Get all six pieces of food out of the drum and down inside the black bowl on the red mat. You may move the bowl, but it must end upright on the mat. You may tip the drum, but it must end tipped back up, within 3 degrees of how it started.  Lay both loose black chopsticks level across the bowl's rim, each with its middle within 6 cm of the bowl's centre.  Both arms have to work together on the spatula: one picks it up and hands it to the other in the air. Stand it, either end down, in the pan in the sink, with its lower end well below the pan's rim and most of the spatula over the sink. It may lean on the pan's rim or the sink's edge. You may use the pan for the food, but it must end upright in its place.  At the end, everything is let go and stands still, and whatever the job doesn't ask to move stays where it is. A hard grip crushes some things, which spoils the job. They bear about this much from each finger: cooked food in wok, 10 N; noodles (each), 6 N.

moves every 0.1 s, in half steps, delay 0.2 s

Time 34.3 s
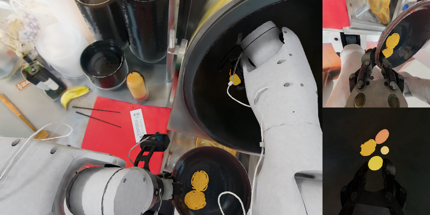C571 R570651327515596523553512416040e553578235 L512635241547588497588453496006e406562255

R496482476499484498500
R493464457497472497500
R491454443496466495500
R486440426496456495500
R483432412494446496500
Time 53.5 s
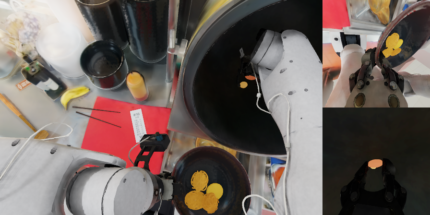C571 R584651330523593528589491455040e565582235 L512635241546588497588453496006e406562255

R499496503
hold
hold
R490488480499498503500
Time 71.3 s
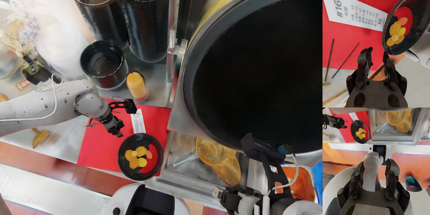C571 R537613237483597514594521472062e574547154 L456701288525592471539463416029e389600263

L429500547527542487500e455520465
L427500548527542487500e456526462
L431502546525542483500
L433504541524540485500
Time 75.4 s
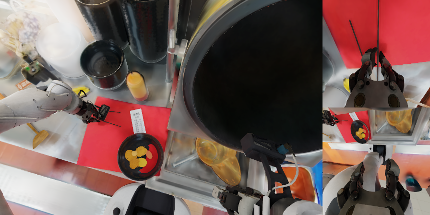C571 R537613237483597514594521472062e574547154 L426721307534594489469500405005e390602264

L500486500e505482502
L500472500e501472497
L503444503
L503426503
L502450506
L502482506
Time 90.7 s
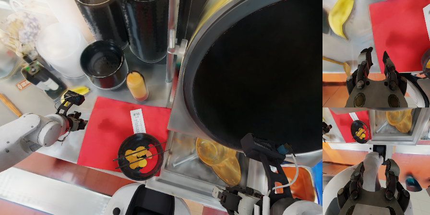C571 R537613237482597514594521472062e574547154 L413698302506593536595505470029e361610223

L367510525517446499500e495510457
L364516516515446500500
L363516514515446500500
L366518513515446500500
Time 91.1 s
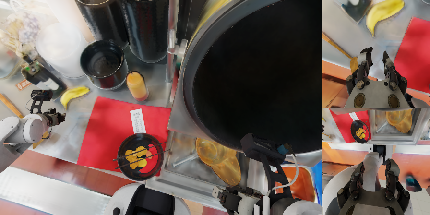C571 R537613237482597514594521472062e574547154 L386700309490588546599507509029e359616212

L369518514515444500500
L371524513513444501500e504512514
L374526514513446501500e505512526
L390524511510454502500
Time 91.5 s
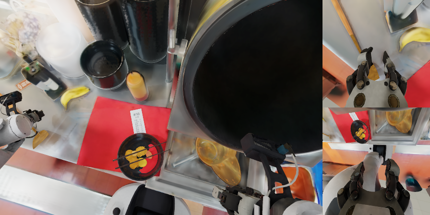C571 R537613237482597514594521472062e574547154 L357703311470583547587504548029e360621209

L410520512509460501500
L441512514506472500500
L461508510504480500500
L483504507502490499500
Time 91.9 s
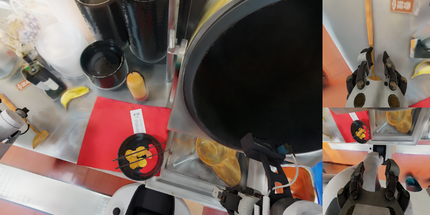C571 R537613237482597514594521472062e574547154 L336708313455579541568501573029e361624214

L499504503e499494507
Le498490505
hold
hold
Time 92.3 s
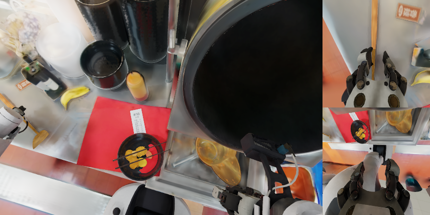C571 R537613237482597514594521472062e574547154 L332709314452579538563500578029e361626217

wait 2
L493502488
L483504475501502497500
L487504479
L494504490
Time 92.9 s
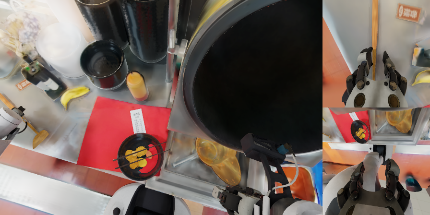C571 R537613237482597514594521472062e574547154 L331709313453579539563500577029e361625216

hold
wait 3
L503504501499502503500
L503510501
L502512499
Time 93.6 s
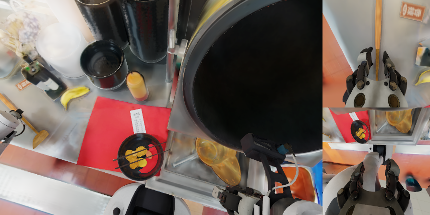C571 R537613237482597514594521472062e574547154 L330710311453579539564500577029e361624214

L498512501
L498514501
L498512501
L500512500
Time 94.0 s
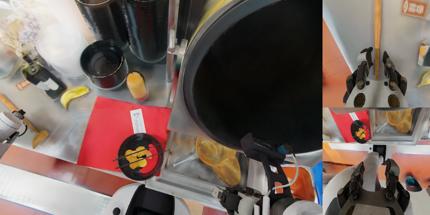C571 R537613237482597514594521472062e574547154 L330712311453579539564500577029e361625215

L500514500
L500514500e501498508
L498512501e499496509
L497510499
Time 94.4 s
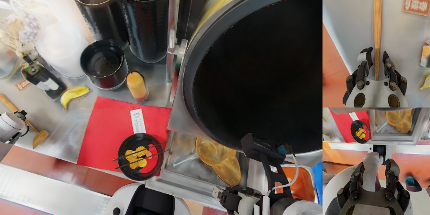C571 R537613237482597514594521472062e574547154 L330715311453579539564500577029e362627215

L498512501
L500512500
L500512500
L498512501
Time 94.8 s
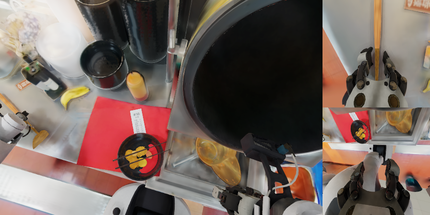C571 R537613237482597514594521472062e574547154 L330717311453579539564500577029e362627217

L498510501
L500510500
L499512498
L500500500
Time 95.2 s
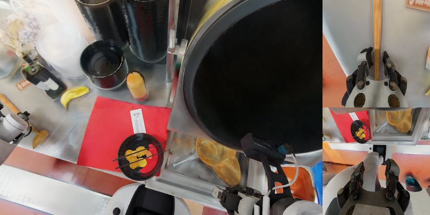C571 R537613237482597514594521472062e574547154 L330719311452579540564500577029e363629217

L500500500500500500500
hold
hold
L500502500500500500471
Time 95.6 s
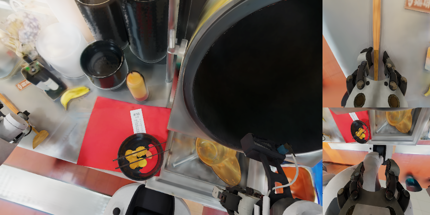C571 R537613237482597514594521472062e574547154 L330719312452578540564500577029e363629217

L500504500500500500471
L500504500500500500483
L501504497500500500488
L501506497500500500488
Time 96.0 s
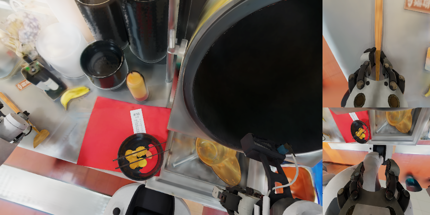C571 R537613237482597514594521472062e574547154 L330719312452578540564500576012e363630217

L501506497499500498488
L501504497
L502504495
L502490499
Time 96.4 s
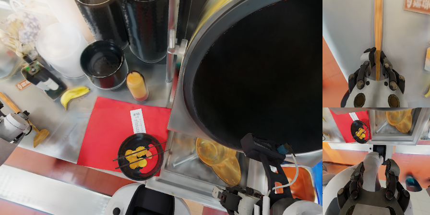C571 R537613237482597514594521472062e574547154 L330719313452578541565500576012e363630217

L504476505
L509458531
L513446557
L509460546
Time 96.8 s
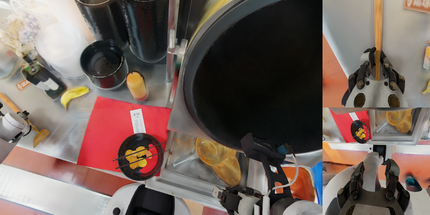C571 R537613237482597514594521472062e574547154 L331717312453579539564500577012e362628218

L500478522
L496494502
L496494502
L497494503
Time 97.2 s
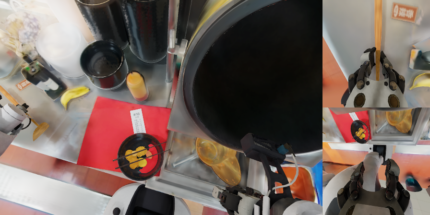C571 R537613237482597514594521472062e574547154 L333712319453579540565500576012e363627221

L498492505
L497494503
L497496503
hold
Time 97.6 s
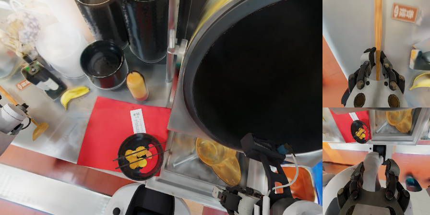C571 R537613237482597514594521472062e574547154 L332712319453579540564500576012e363627221

hold
hold
hold
L510490502504504505490
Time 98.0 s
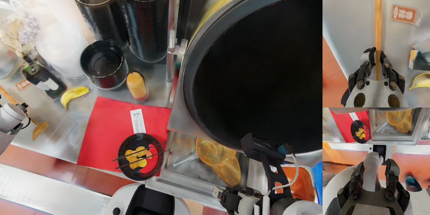C571 R537613237482597514594521472062e574547154 L332711319453578540564500576012e363627221

L520480507510510509490
L535464505517518515490
L542452502523522519490
L546430481530528524490
L543412463537532530490
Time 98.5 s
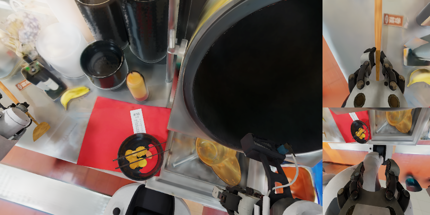C571 R537613237482597514594521472062e574547154 L336704321450569552571498570012e361625216

L553414439536538528490
L566418429532542524490
L583434428525546518490
L599446437521548515490
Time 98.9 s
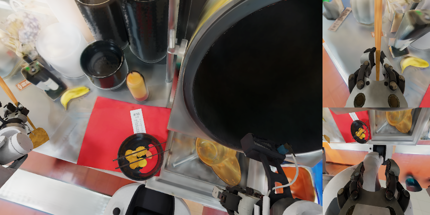C571 R537613237482597514594521472062e574547154 L348686315457541580588499548012e360622196

L609462446517548510490e510444450
L617470453513550505490e504444472
L621478458510552504490
L620482461509550505490
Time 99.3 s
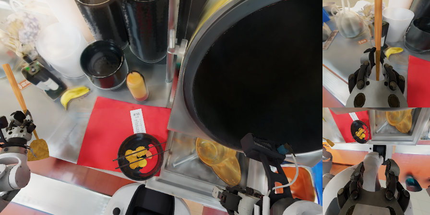C571 R537613237482597514594521472062e574547154 L371674304487524596599502513012e362613181

L620486461509552505490
L625486461508554503490
L624490459507554506490
L626490458508554508490e488474544
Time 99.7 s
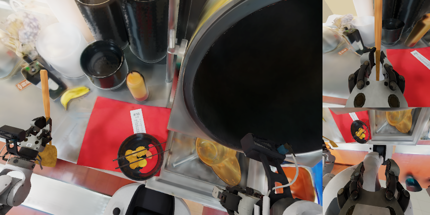C571 R537613237482597514594521472062e574547154 L400670295529516594595507470012e362606182

L624492455508558508490e486476554
L626496449506560508490
R490506502499494503500 L618498446509560511490
R479510507499486503500 L619496443511564511490
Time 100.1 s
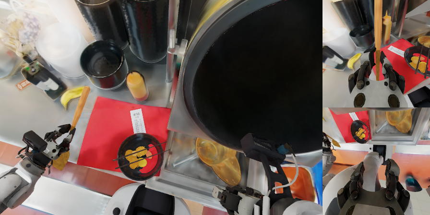C571 R537613237482597514594521472062e574547155 L423669287560514578577514438012e360602189

R463518509497474503500 L613496444514564512490
R452522514495466504500 L608494446515564511490e495504582
R437530515493458505500 L603490450517564510490e500508589
R429536517494452507500 L603488450519564509490
